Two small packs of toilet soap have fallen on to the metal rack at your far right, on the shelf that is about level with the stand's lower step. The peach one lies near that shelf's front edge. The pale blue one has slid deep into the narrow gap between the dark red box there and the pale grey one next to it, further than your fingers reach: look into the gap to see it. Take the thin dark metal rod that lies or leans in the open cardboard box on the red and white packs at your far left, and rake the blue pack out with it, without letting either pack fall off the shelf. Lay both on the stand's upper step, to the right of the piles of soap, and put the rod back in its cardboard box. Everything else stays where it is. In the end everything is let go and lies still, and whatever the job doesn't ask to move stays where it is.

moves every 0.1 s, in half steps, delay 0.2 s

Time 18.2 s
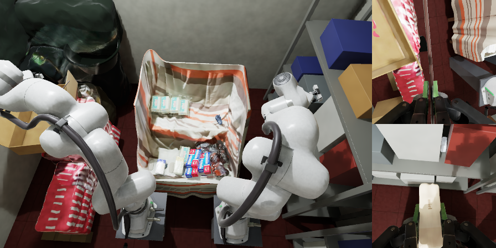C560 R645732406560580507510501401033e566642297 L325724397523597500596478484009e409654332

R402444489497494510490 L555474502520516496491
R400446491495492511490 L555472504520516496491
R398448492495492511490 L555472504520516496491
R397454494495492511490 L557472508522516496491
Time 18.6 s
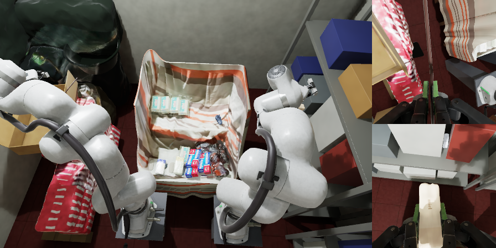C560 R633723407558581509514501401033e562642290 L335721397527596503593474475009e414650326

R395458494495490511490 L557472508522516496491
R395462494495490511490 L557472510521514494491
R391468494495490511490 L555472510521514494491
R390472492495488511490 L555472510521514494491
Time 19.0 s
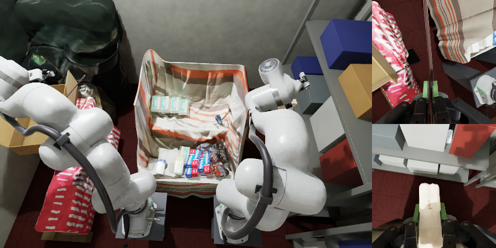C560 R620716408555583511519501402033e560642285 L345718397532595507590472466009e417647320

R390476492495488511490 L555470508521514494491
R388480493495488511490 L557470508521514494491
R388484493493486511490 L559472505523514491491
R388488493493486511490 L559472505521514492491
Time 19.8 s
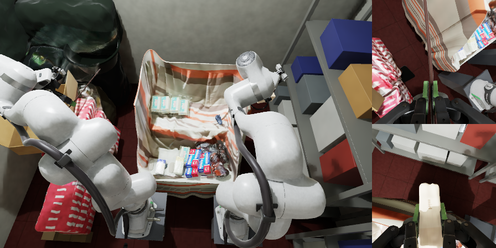C560 R591709411550585518533501406033e559643280 L365712398542590514581470450009e424643308

R392516502495486509490 L561476503521514490491
R394522504495486507490 L559476503521514490491
R398534510497486506490 L559478503521514490491
R401546517497486506490 L559478503521512490491
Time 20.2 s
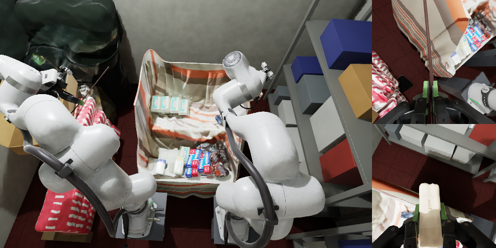C560 R577709413547585522542500409033e559643280 L375710398548586517576469442009e426642302

R404554523499488506490 L559478505521512492491
R411568530501488506490 L559478505521512492491
R418576536502490504490 L559480505523512491491
R426580537504490502490 L557480506523512491491
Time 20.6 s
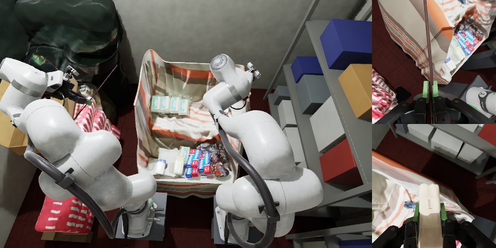C560 R564714416546585525550499413033e558643284 L386708398554582518569469435009e428642297

R438586537504490498490 L557484506523512491491
R446590538506490497490 L555484508523512491491
R450592538506490497490 L555486510523510491491
R456594537508492497490 L554486512523510491491
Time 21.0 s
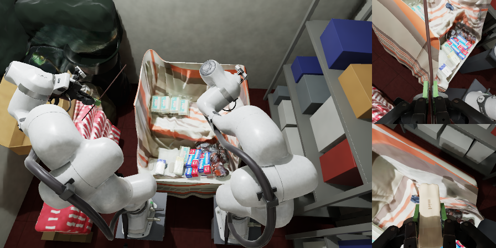C560 R555725423545585529556500417033e557642291 L397707397560578519562470427009e430642292

R462596537507492495490 L554488512523510491491
R466596536507494495490 L552490514523510491491
R468598536506494495490 L552490514523508491491
R470598538506494497490 L552492514523508491491
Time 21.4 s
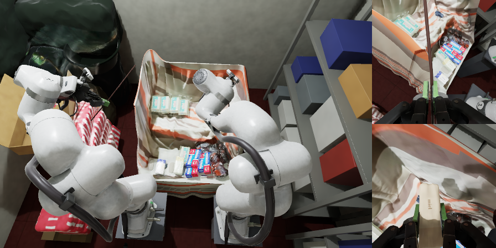C560 R551738429546582535560500420033e557642301 L408707396566573519554472421009e432643287

R470596540508494497490 L550492514523508491491
R471594544508494497490 L550492514523508491491
R471592546508494497490 L550492514525508491491
R469592548508494497490 L550492516525508491491
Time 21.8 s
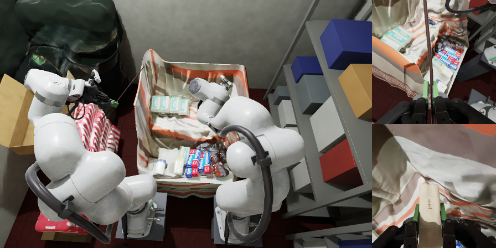C560 R547751434547579539564499423033e556644312 L418708395571568518546474415009e432643284

R469594550508494497490 L552494516523506491491
R467596550508492497490 L552494516523506491491
R465596548508492497490 L550494516523506491491
R463596548506494497490 L550492516523506491491
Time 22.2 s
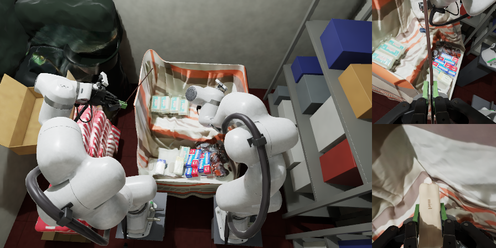C560 R545764441548576544568499427033e556648325 L428709395576563517538478410009e433644280

R461596549506494497490 L550492516523506491491
R461594549508494497490 L550492518523506491491
R467596546508494497490 L554492518525508489491
R473598543508496497490 L559494519525508489491
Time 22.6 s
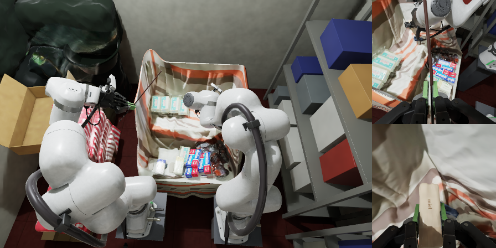C560 R541777447548574548572499430033e555654337 L439710394580557515530482406009e432645278

R478588537506498497490 L549492521523506491491
R485584530 L551492520523506491491
R489576523 L549492521523504489491
R492568519 L547490523521504490491
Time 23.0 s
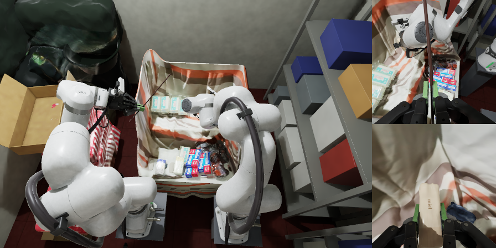C560 R539790453547572551574499433033e554662348 L450711393585552512522488403009e432645276

R491548513 L527490523517500494491
R493540511 L519488526517498494491
R493534507 L513486527515498494491
R494530505 L513486527515498494491
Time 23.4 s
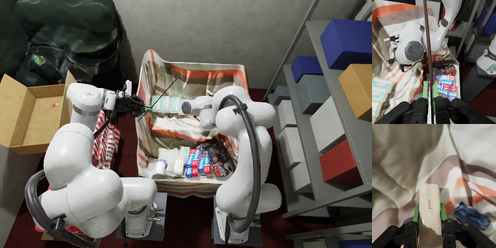C560 R539798455547572550574499433033e553667353 L458712392587548510516492402009e431645276

R494530503 L511486527514496496491
R494526503 L509486529514496496491
R494524503 L507486529514496496491
R494524501 L505486530514496496491
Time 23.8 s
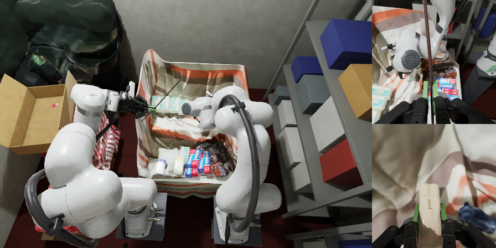C560 R539802456547572551574499433033e553670356 L462712392589545509513494401009e430645276

R494524501 L505488530514494496491
R492520499 L499486530512494497491
R492514499 L495486531510492499491
R492508499 L489484529510492499491
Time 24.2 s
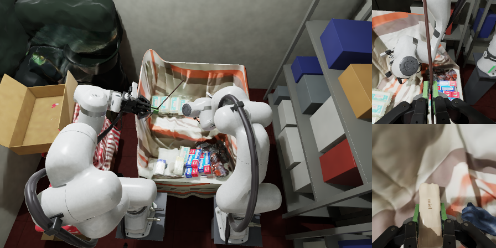C560 R540805457547572551574499432033e552672357 L465713391590543508510496401009e430645276

R494504497 L488484532510492499491
R494504497 L486484532510492499491
R493504495 L486484532508490499491
R496502496 L487486526506492499491
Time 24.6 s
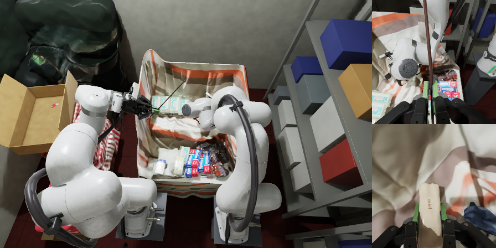C560 R539806457548572551574499432033e552673358 L465713392590543509511498401009e430645276

R500502496 L490488517504496500491
R502502496 L491490511
R502502496 L493494507
R502502496 L494498505
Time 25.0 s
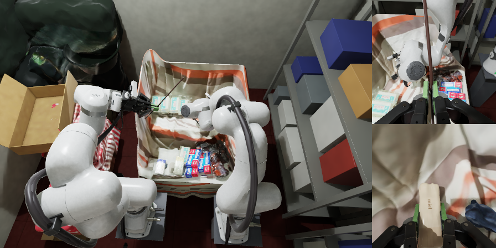C560 R538806457548571552573500432033e551673358 L464711395590543512514500401009e430645276

R502502496 L496502502
R502502496 L498504500
R502502496 L500504500
R502502496 L500504500
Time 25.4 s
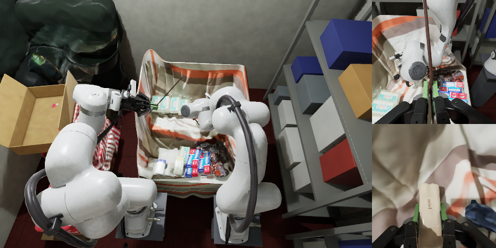C560 R538806457548571552573500432033e551673358 L463710395589543513514501401009e430645276

R502502496
R502502496
R502502496
R502502496
R502502496
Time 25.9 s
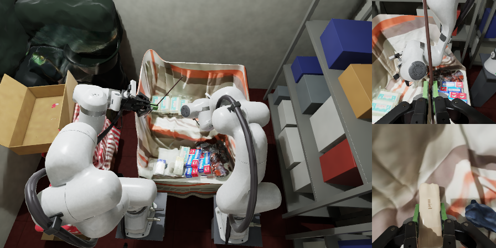C560 R538806457548571552573500432033e551673358 L463711396589543513514500401009e430645276

R502502496
R502502496
R502502496
R502502496
R502502496
R502502498
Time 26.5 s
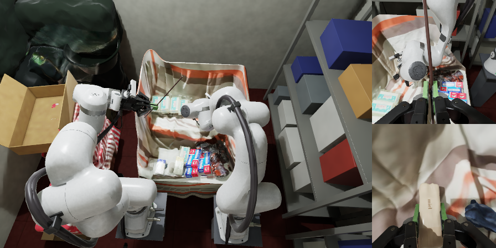C560 R538806457548571552573500432033e550673358 L463711395590543512514500401009e430645276

R502502498500498500519
R502502498500498500519
R502502498500498500519
R500498502500500500511
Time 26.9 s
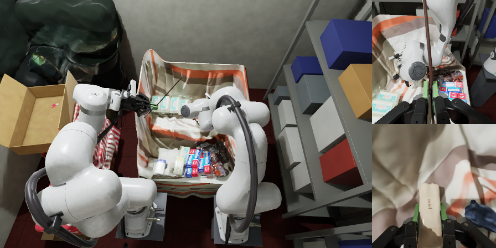C560 R539806456548571552574499432040e550673358 L463711395590543512514500401009e430645276

R499492510
R499490512
R499490512
R499490510
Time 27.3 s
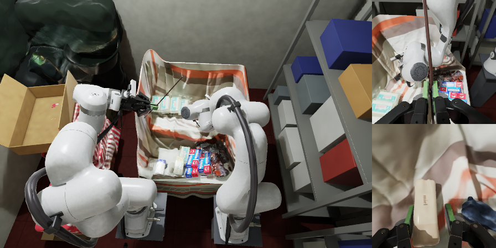C560 R539807455548571551574499432052e550673358 L463711395590543512514500401009e430645276

R499492508
R498496504
hold
hold
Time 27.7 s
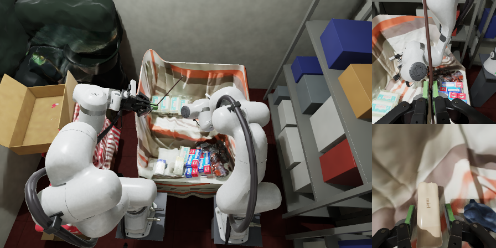C560 R539806456548571552573500432052e551673358 L463711395590543512514500401009e430645276

R491474489
R481446478
R474426469
R479410458496498500500
R484402449494496501500
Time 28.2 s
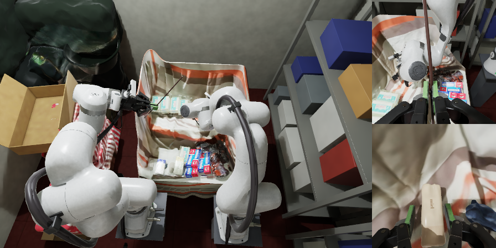C560 R536802457548570553574501432052e551670355 L463711395590543512514500401009e430645276

R494404446494496501500
R502404447493494505500
R508404449491492507500
R509410453489492509500
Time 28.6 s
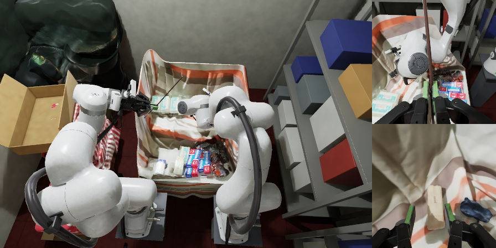C560 R533788454546570554575501434052e552662347 L463711395590543512514500401009e430645276

R509408455487490512500
R509408455487488514500
R507410457487486514500
R507408457489486513500
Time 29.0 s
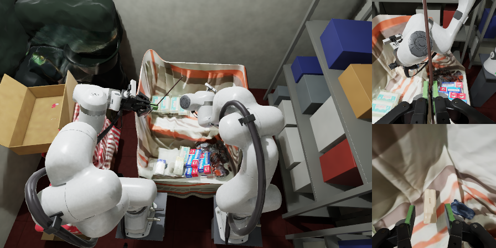C560 R535774450542574552577502436052e554654337 L463711395590543512514500401009e430645276

R505408457489486513500
R503410457491486513500
R503408459491486513500
R505408459491486513500
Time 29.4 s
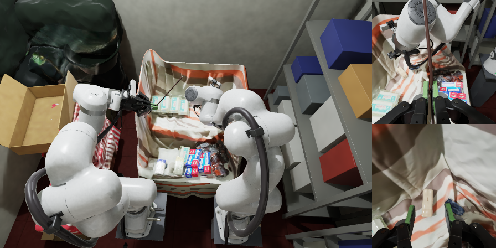C560 R536760447536578551580503440052e556648325 L463711395590543512513500401009e430645276

R506410461491486513500
R506408463493486513500
R506408465493486513500
R507410469495486513500
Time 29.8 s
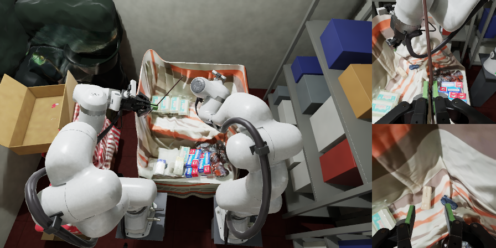C560 R537746443529583549582504444052e557644313 L463711395590543512513500401009e430645276

R509408469495486513500
R510408467493486511500
R508412465493486511500
R506412461491486511500
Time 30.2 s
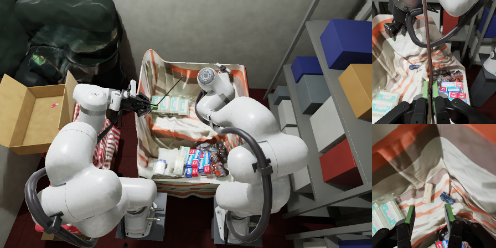C560 R539732441521585548585508449052e557642302 L463711395590543512513500401009e430645276

R503408459489486513500
R502410462489486513500
R500408462488482517500 L520510498
R499408460486480520500 L538520498
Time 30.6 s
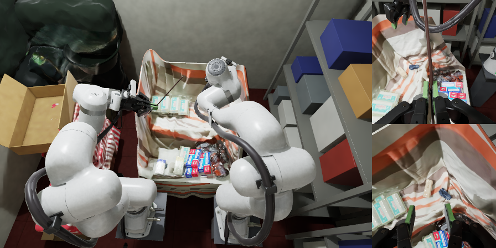C560 R541718436513588546588511454052e559642292 L463711395590543512513500401009e430645277

R499412460486480520500 L552528496
R499412456484476522500 L564536499
R496414450483474526500 L572538498502494500491
R495424454483474524500 L566534498502494500491
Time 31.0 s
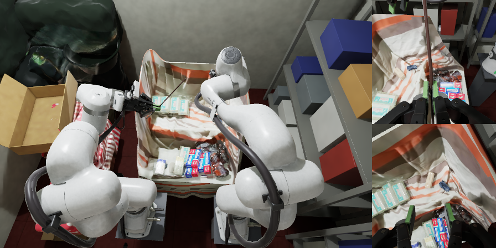C560 R542706430503591541590515460052e562642286 L468713395590543510511499401009e430645277

R496428448481470528500 L574538496504494500491
R495430442479466531500 L580540495504494498491
R491448457485474526500 L562532495504492498491
R493454455485472528500 L564534493502492500491
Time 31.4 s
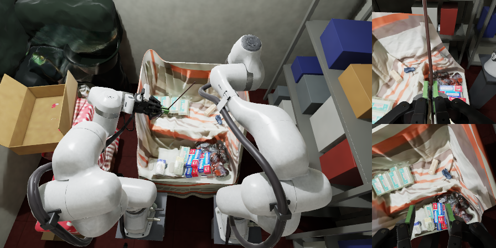C560 R544696422487594532593523470052e565643282 L479718395590543510511499401009e430645277

R490460449483470530500 L568538492502492500491
R489470461485476524500 L554530494502494500491
R493468457485474526500 L562536493502494500491
R492468449483470530500 L566540496502494500491
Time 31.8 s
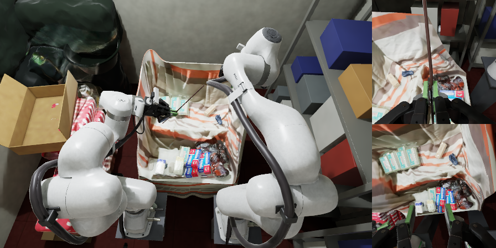C560 R545691414472594521592532480052e569643281 L489723393590543510511499401009e430645278

R489472461487476526500 L552536498502494500491
R494470462487476526500 L554540498502494502491
R494472464487476524500 L550540500502494502491
R492472463487476524500 L550538500502494502491
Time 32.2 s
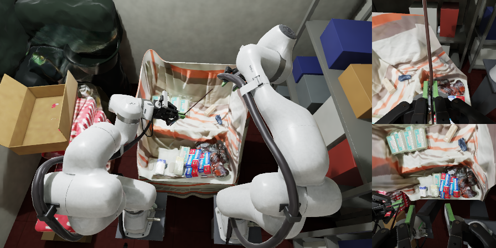C560 R545688407461591511591540486052e571643281 L497726393590543510511500401009e430644280

R494476479490484519500 L536532500500494500491
R492478487492486517500 L530530501500494500491
R491482491492486515500 L524528501500492500491
R491482491492486515500 L524526501502492502491
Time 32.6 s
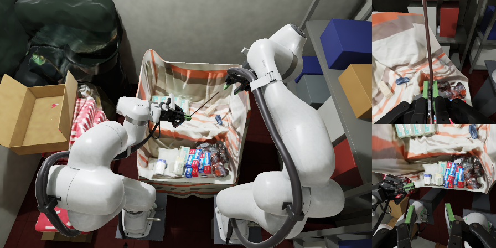C560 R545686401453588502588547492052e572643281 L504730392590542510511500401009e431644282

R493484495493488513500 L522526499502494502491
R494484499493490513500 L520524498502494502491
R494484499495490513500 L518524498500494502491
R494484499495490513500 L516524500500494502491
